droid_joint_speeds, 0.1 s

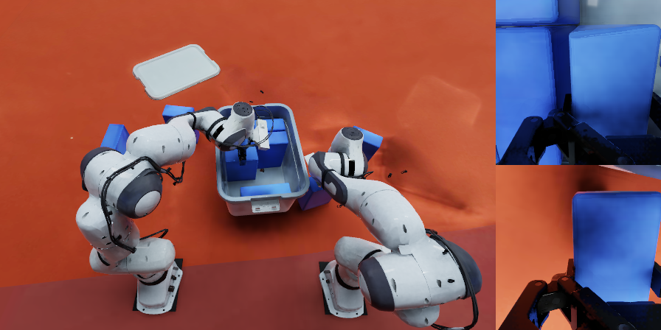R joints -17 -32 31 -157 20 126 67, 352 -304 206, 0 0 -100, 95 32 0, 71. L joints 2 8 -39 -122 12 131 -143, 472 57 211, 9 1 -100, -99 -11 -9, 77. Camera -179 42 1210, 52 -1 -86, 2 -100 3

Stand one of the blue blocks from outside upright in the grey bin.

[-0.06, -0.23, -0.10, 0.24, -0.05, -0.45, 0.02, 0.64, 0.01, -0.26, 0.00, 0.14, -0.24, -0.31, 0.19, 0.02]
